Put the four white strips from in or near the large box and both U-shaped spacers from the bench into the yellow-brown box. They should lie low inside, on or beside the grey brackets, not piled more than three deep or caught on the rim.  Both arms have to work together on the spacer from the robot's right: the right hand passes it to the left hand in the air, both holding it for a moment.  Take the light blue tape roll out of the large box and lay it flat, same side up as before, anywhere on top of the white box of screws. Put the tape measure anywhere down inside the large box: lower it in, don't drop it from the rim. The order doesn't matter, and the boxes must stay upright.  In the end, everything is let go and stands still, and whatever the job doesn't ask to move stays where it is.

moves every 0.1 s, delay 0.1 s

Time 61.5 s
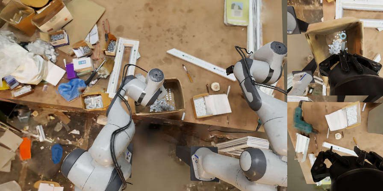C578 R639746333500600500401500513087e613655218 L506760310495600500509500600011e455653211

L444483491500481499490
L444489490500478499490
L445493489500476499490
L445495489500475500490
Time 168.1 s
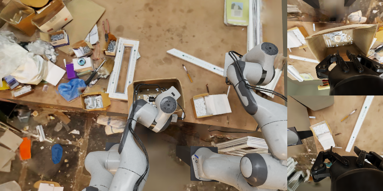C578 R629746332501600500520500598087e612654215 L527752295499597525401497510036e466659180

R498500500 L544496476500499499500
L545497476
L546498477500499498500
L546500477
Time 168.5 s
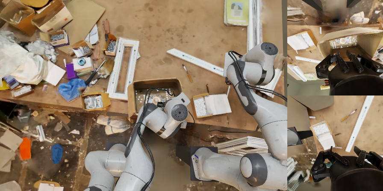C578 R629746332501600500520500598087e612654215 L538751287501597525401498512036e467659180

L547502477499499498500
L547505478
L547508478498499498500
L547513481
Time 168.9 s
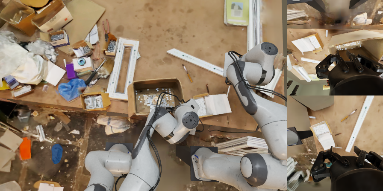C578 R629746332501600500519500598087e612654215 L550753279502597524401499513036e468659182

L546517484
L543523489
L541527494
L538532498502498499500
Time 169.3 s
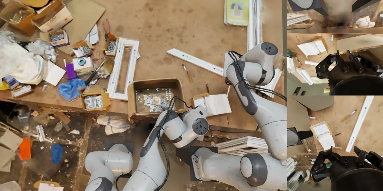C578 R629746332500600500520500598087e612654215 L561759272502597522401499513036e472658187

L536535500502498498500
L532538502501498498505
L529540503501499497505
L526540504500499496500
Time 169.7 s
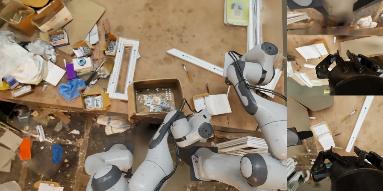C578 R629746332500600500520500598087e612654215 L567772271499597524401496512041e478658196

L524539505500499495500
L520538508501499496500
L516540510502499497500
L513545511503499498500
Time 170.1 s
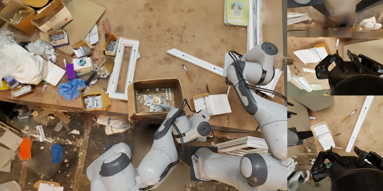C578 R629746332500600500520500598087e612654215 L571784270502598520401500512041e485660203

L510548514505500499500
L508538514505500500500
L507535513505500500500
L509530512504501499500
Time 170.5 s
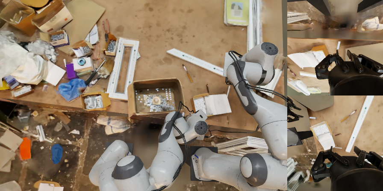C578 R629746332500600500520500598087e612654215 L571796272501598521401499511041e495664201

L511527511503501498500
L511521511503501498500
L512517510503501498500
L513514509502501498500
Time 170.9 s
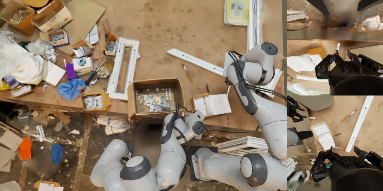C578 R629746332500600500520500598087e612654215 L570803273501597522401498511041e500668200

L515513508502501497500
L515512508502500497500
L514511508502500497500
L514511508502500498500
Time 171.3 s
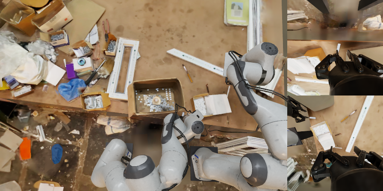C578 R629746332500600500520500598087e612654215 L570807273501598522401499511041e503670200

L514510507502501498500
L514508507502501498500
L514505507502501497500
L514503506502501497500
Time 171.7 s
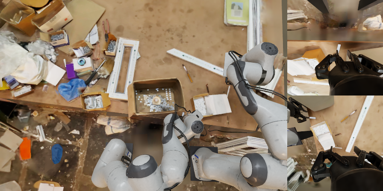C578 R629746332500600500520500598087e612654215 L570809274500598522401498511041e505671201

L514502506502501497500
L513501505502501497500
L513501505502500497500
L513501505502500497500
L513501505502500497500
L513501505502500497500
L513501505502501497500
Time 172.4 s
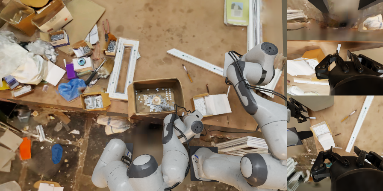C578 R629746332500600500520500598087e612654215 L571809274501597523401499511041e506672201

L511501504
L508501503
L505500503
L505500502
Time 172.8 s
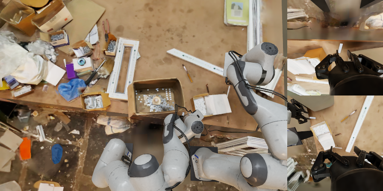C578 R629746332500600500520500598087e612654215 L573810275503597524401500512041e506672201

L504500502
L504500502
L504500502
L504500501
L504500501
L504500501
L503500501
L503500501
L503500501
L503499501
L503499501
L502500501
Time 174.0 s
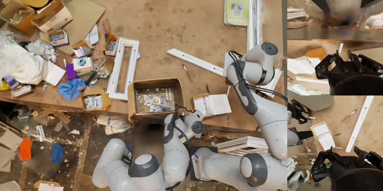C578 R629746332500600500520500598087e612654215 L573810275503597524401500512041e507673201

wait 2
L501503502
L501505503
L500507503500502500500
L500509503
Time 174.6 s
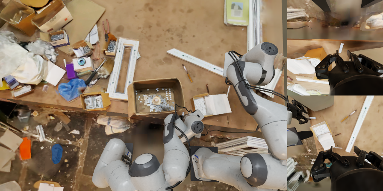C578 R629746332500600500520500598087e612654215 L573811275503597524401500512041e507673202

L501509503
L502509502
L502509502
L502509502
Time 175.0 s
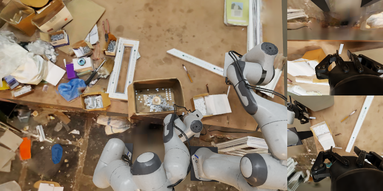C578 R629746332500600500520500598087e612654215 L573814276503597524401500513041e509674203

L502508502
L502508502
L503508502
L503508502
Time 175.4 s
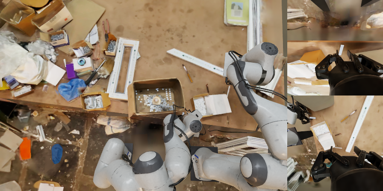C578 R629746332500600500520500598087e612654215 L573816276503597524401500513041e511676203

L503508502
L503508502
L503508502
L503508502
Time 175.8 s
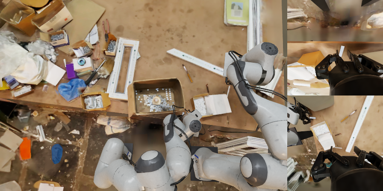C578 R629746332500600500520500598087e612654215 L573819276503597524401500513041e512678204

L503508501
L503508501
L502509501
L500500500
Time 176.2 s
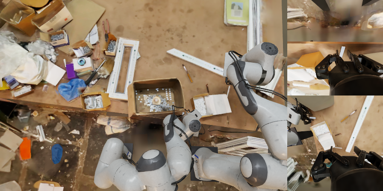C578 R629746332500600500520500598087e612654215 L573820277504597524401501513041e513678204

L500500500
hold
hold
L500500500500500500460
L500500500500500500460
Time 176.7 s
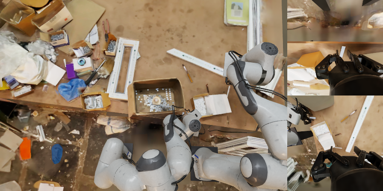C578 R629746332500600500520500598087e612654215 L574820277504597524401501513039e513678205

L500500499500500500461
L499501498500500500471
L499502498500500501482
L498499497500500501488
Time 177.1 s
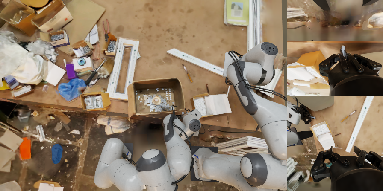C578 R629746332500600500520500598087e612654215 L574820277504597524401501513012e513678205

L498499497500500500488
L498499497500500501488
L498499497
L498499497
L498499497
L498499497
L498499497
L498499497
L498499498
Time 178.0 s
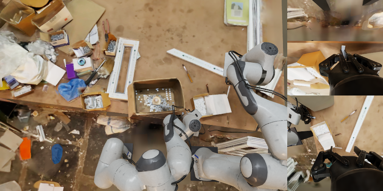C578 R629746332500600500520500598087e612654215 L574820277504597524401501514012e513678204

L497499499
L497499500
L497499501
L497499501
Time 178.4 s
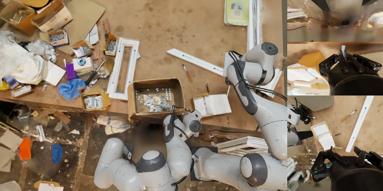C578 R629746332500600500520500598087e612654215 L574820277504597524401500514012e513679204

L497499501
L498499501
hold
hold
hold
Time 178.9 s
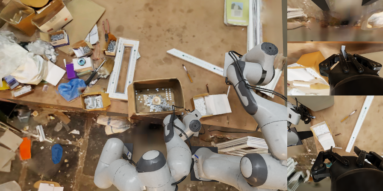C578 R629746332500600500520500598087e612654215 L573820277503597524401500513012e513678204

hold
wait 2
L500483497
L499468495
L499446492
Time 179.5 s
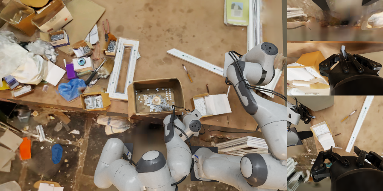C578 R629746332500600500520500598087e612654215 L573818278503597525401500513012e511677202

L498429487
L496419484497501498490
L494417481496500498490
L492443483496500498490
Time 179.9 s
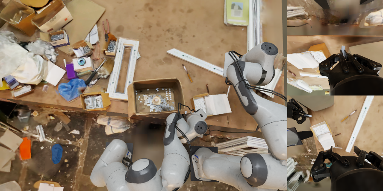C578 R629746332500600500520500598087e612654215 L575795277503596528401499513012e501669198

L491470485495500499490
L492493490496501500490
L493502495
L496503498
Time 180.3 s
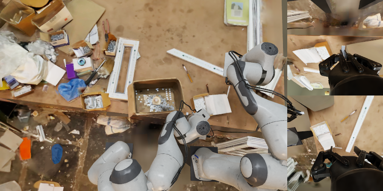C578 R629746332500600500520500598087e612654215 L573788273504597523401501512012e491663198

L498501499
hold
hold
hold
hold
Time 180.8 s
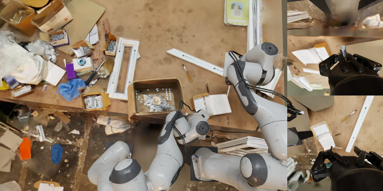C578 R629746332500600500520500598087e612654215 L573788273504597523401501513012e491662198

L499476497
L499453494
L499437491
L501447488497501498490
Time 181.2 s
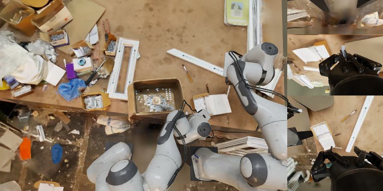C578 R629746332500600500520500598087e612654215 L572778273502596527401499513012e485660198

L500444487496500498490
L488443491
L479435495
L471441498
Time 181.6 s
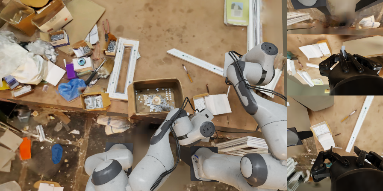C578 R629746332500600500520500598087e612654215 L568764271503598522401500512012e475657196

L465449501502501499490
L459464502502500499490
L454477503
L450488505501500499490
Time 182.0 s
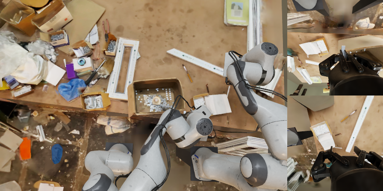C578 R629746332500600500520500598087e612654215 L558752273502598522401500510012e468658186

L449493505500500498490
L450495505
L451495505500500498490
L451495504500500498490
